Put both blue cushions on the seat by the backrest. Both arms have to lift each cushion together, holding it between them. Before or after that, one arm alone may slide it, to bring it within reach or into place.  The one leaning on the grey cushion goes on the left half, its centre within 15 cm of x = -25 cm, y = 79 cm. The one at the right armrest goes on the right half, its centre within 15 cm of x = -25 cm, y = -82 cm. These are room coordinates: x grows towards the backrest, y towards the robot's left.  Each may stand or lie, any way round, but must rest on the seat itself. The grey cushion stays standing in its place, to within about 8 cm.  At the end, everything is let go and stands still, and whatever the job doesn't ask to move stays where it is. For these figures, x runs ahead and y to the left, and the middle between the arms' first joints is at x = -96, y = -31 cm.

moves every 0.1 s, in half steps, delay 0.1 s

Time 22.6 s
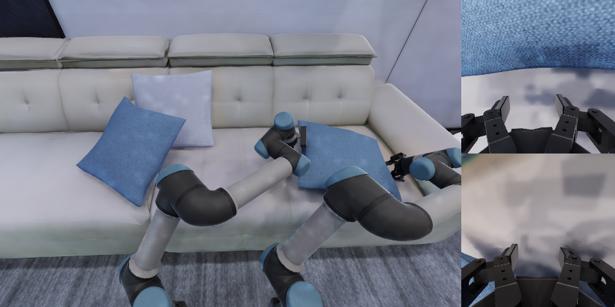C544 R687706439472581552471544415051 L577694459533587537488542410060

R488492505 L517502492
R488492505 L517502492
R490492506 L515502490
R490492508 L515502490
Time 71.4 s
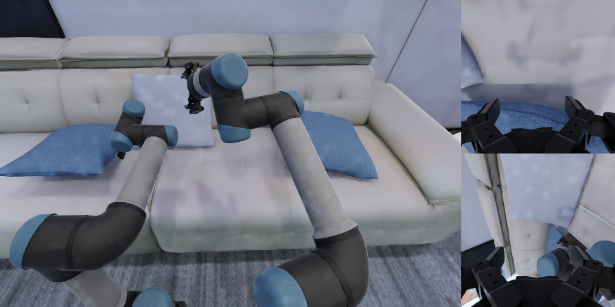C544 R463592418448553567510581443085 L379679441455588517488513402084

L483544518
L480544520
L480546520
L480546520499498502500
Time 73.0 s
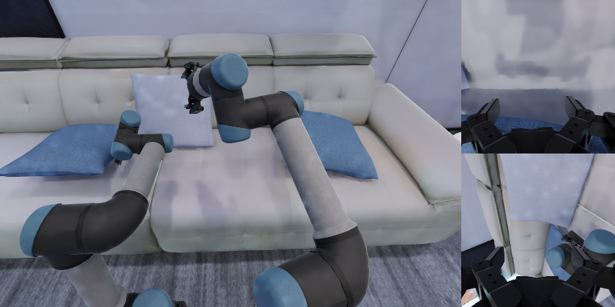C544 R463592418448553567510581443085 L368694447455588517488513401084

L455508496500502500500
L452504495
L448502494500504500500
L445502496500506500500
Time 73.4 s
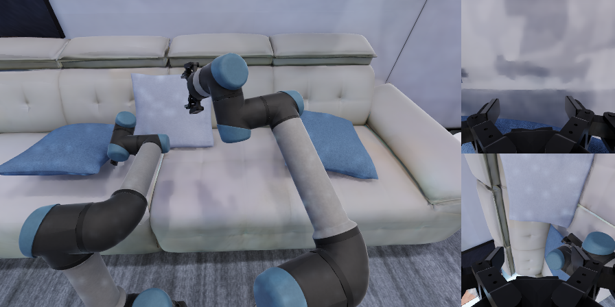C544 R463592418448553567510581443085 L363695446455588517488512402084

L445500496
L445500496500506500500
L445498496
L455498496
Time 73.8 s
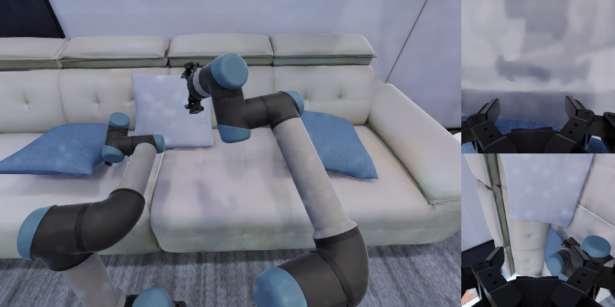C544 R463592418448553567510581443085 L357695445455588517485512402084

L455498496501504498500
L455498498
L451498497501504498500
L449498499502506501500
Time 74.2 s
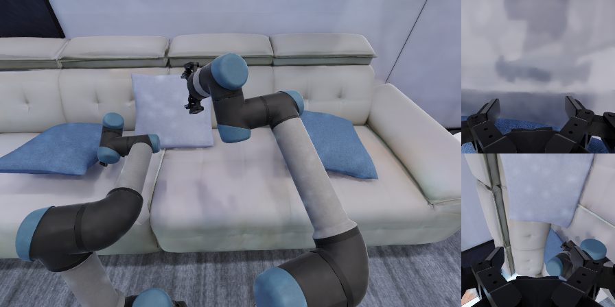C544 R463592418448553567510581443085 L352695445456588518484512402084

L447498498
L445498498
L445498498502504501500
L443498495500504500500
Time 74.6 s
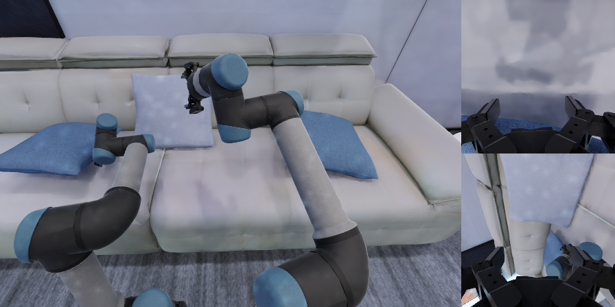C544 R463592418448553567510581443085 L347695444456588519482512402084

L455498496
L455498498500504500500
L454498500
L450498501
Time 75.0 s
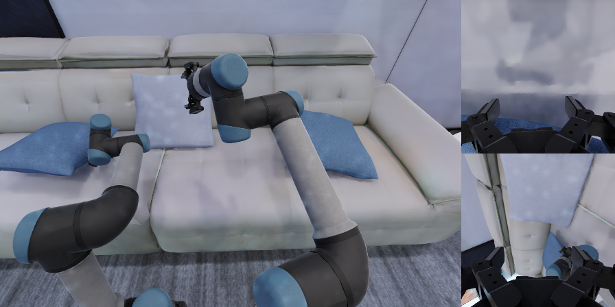C544 R463592418448553567510581443085 L341695444457588520480512403084

L448498503502504501500
L446498502
L444498502
L444498502502504501500
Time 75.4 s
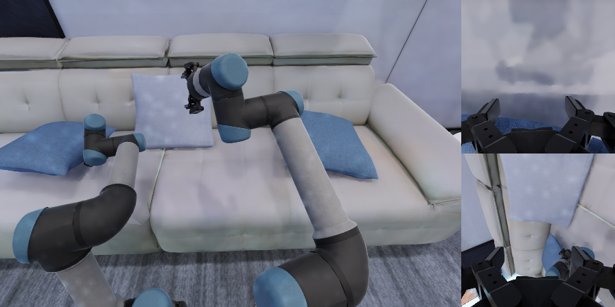C544 R463592418448553567510581443085 L336695444457588521478512403084

L444498502
L454498500
L456500503
L454500502
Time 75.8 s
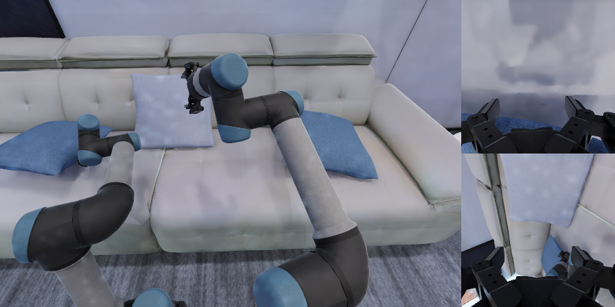C544 R463592418448553567510581443085 L330695444457588522477513404084

L451500504500502500500
L447498505
L445498504
L445498506
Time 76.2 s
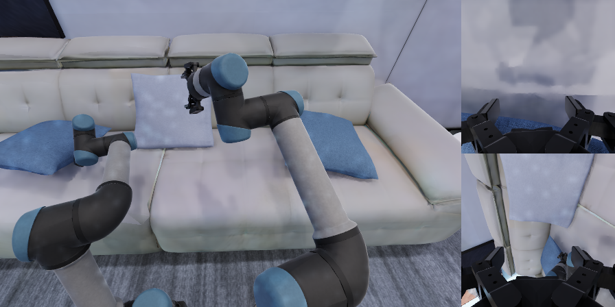C544 R463592418448553567510581443085 L326695444457588522476512404084

L445500504500502500500
L445500504
L443500503
L443500505
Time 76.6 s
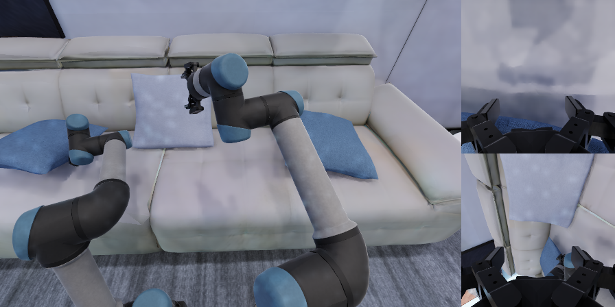C544 R463592418448553567510581443085 L320695445458588522475512404084

L443500505
L443500505500502500500
L445500506
L445500506
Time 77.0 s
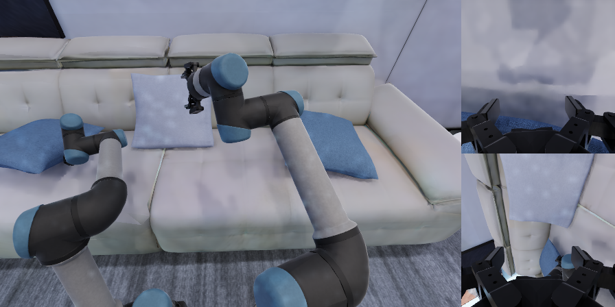C544 R463592418448553567510581443085 L314695446458588522475512404084

L445500506
L445500506
L445500506
L445500506
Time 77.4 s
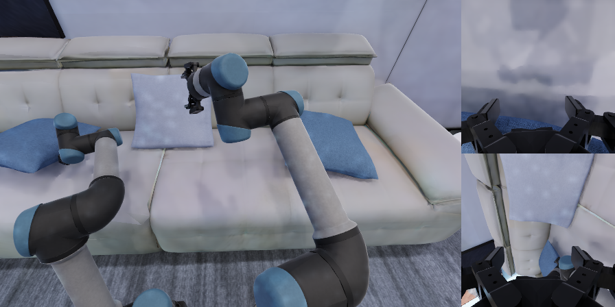C544 R463592418448553567510581443085 L308695447458588523474512404084

L445500506
L443502505500502500500
L443502505
L443502505
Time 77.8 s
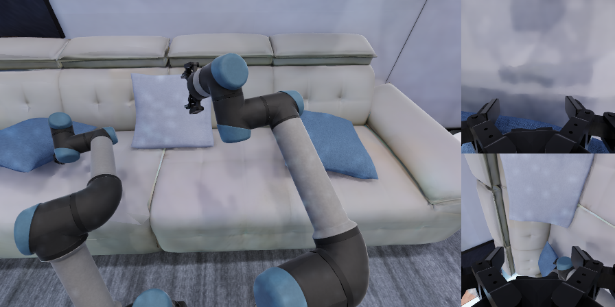C544 R463592418448553567510581443085 L302695447458588523474512404084

L445502506
L445502506
L445502506
L445500506
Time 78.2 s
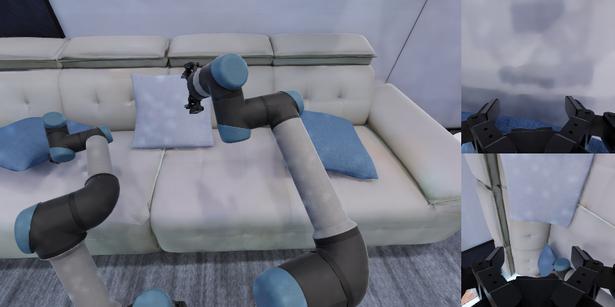C544 R463592418448553567510581443085 L296695448458588523473512404084

L445500506
L445500506
L443502505
L443502505
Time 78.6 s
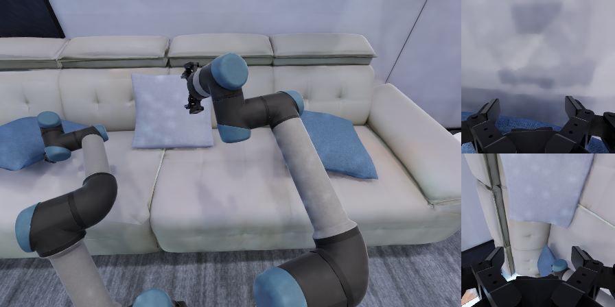C544 R463592418448553567510581443085 L290695449458588523473512404084

L443502503
L445502504
L456502503
L460502504502502501500
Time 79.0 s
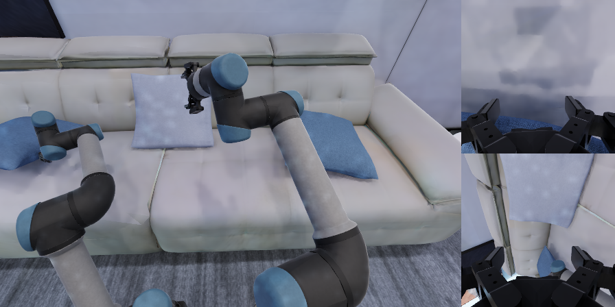C544 R463592418448553567510581443085 L284695450458588523473512404084

L462502502
L462502502
L462502502
L462502502
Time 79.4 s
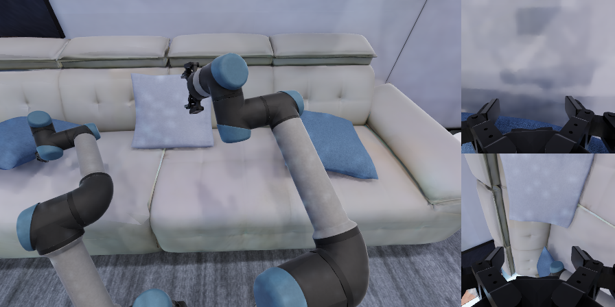C544 R463592418448553567510581443085 L280695451459588524472513405084

L464502503
L467502501
L469502500
L473502501
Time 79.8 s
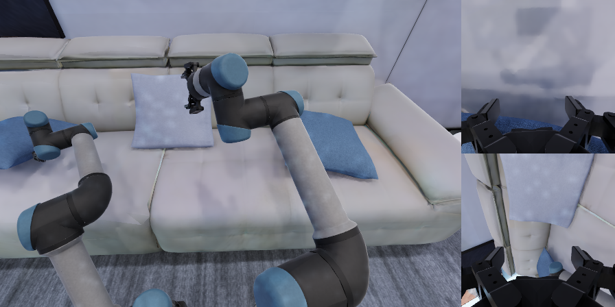C544 R463592418448553567510581443085 L277695452459588524472513405084

L475502500
L477502500
L477502500
L480502499
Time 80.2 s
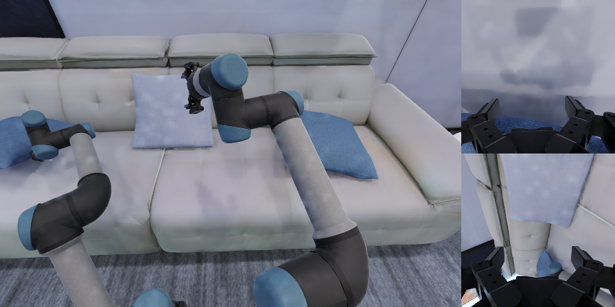C544 R463592418448553567510581443085 L275695452459588524472513405084

L480502499
L482502499
L484502500
L484502498
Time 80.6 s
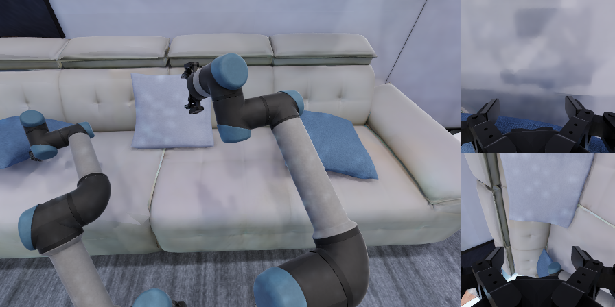C544 R463592418448553567510581443085 L273695452459588524472513405084

L484502498
L484502498
L484502498
L484502498
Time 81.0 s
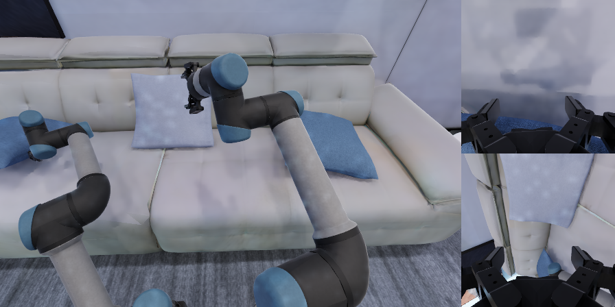C544 R463592418448553567510581443085 L272695452459588524472513405084

L486502498
L486502498
L486502498
L486502498
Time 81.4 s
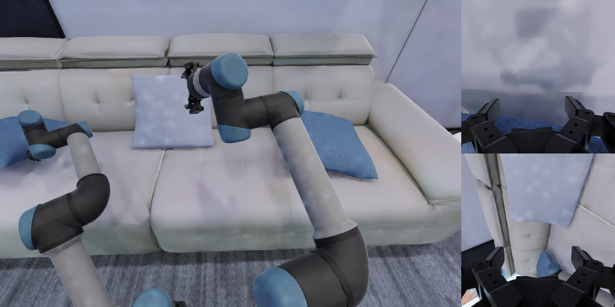C544 R463592418448553567510581443085 L271695452459588524472513405084

L486502498
L488502497
L490502497
L492502498
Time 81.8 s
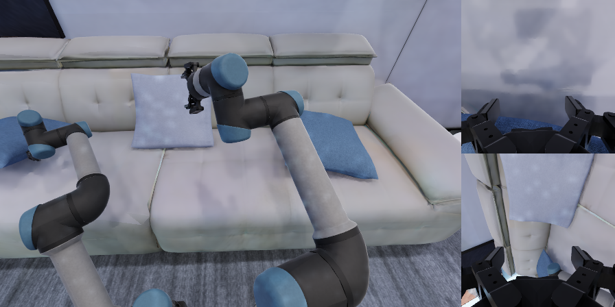C544 R463592418448553567510581443085 L270695453459588524472513405084

L492502498
L493502496
L495502497
hold
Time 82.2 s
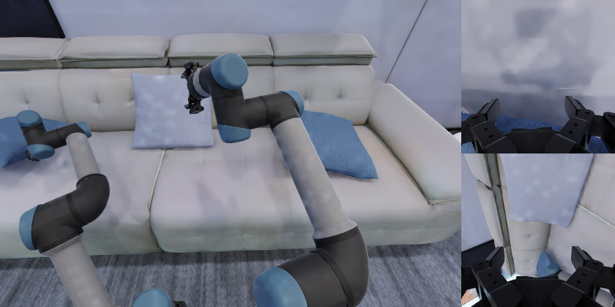C544 R463592418448553567510581443085 L269695452459588524472513405084

hold
hold
hold
L523464483502500507500
L545426464505500514500
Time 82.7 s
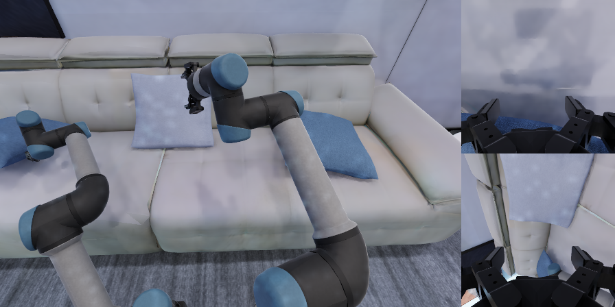C544 R463592418448553567510581443085 L269695452458588524472513405084

L564388445506500522500
L580362434509502527500
L568386446508502523500
L573380443508502523500
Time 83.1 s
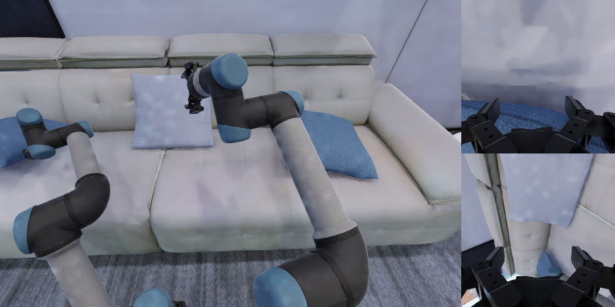C544 R463592418448553567510581443085 L275685446452584526471513405084

L576374442508500525500
L583362435509500527500
L568388448508500523500
L571382444508500523500
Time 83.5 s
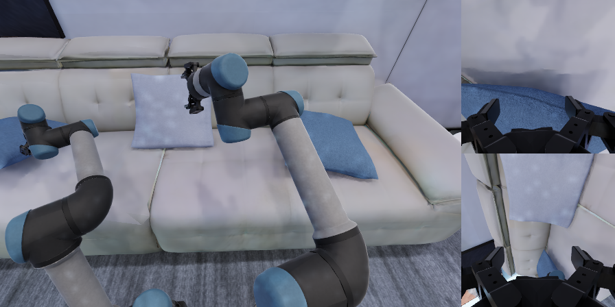C544 R463592418448553567510581443085 L283670439444578529470513406084

L576376442510502523500
L582362435509502527500
L568388448509502521500
L552420462506500516500
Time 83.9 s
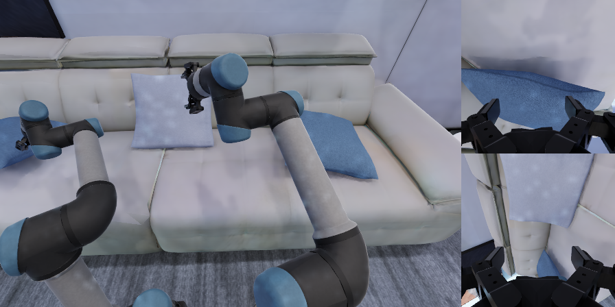C544 R463592418448553567510581443085 L291656432437571531469514406084

L533452478504500509500
L520474489
L514486495
L509492498
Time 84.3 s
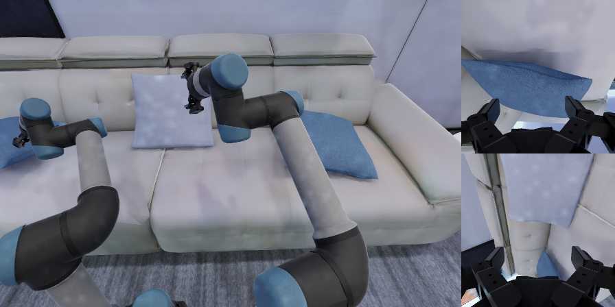C544 R463592418448553567510581443085 L295649429433567533468514406084

L508494500
L504498501
hold
hold
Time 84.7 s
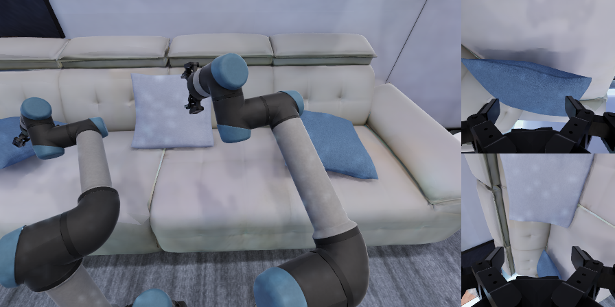C544 R463592418448553567510581443085 L296648428433566533468514406084

hold
hold
hold
hold
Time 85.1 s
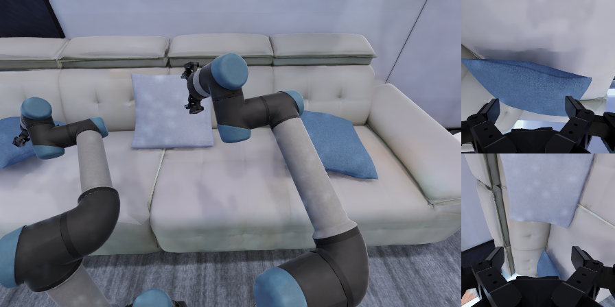C544 R463592418448553567510581443085 L296648428433566533468514406084

hold
hold
hold
hold
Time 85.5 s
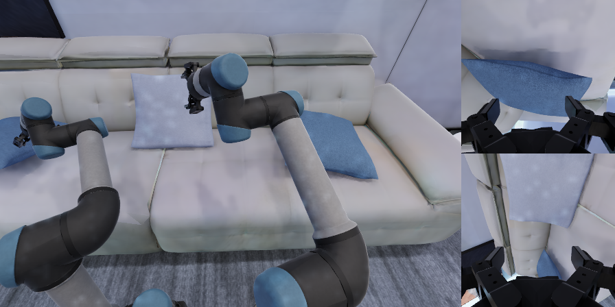C544 R463592418448553567510581443085 L296648429433566533468514406084

hold
hold
hold
hold
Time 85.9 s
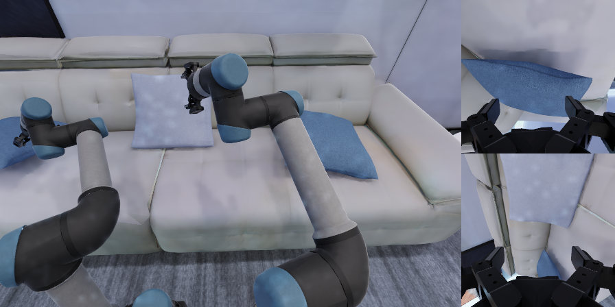C544 R463592418448553567510581443085 L296648429433566533468514406084

done
